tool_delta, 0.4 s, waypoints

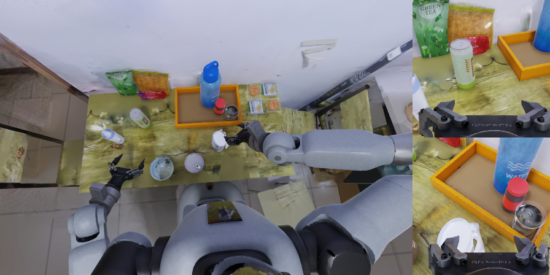R 120 761 234, -37 81 45, 76 -1 65, 85. L -326 766 114, 14 59 80, 98 2 -19, 102. Camera 957, 0 97 26, 100 -1 0

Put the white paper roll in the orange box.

R476433489486498522499
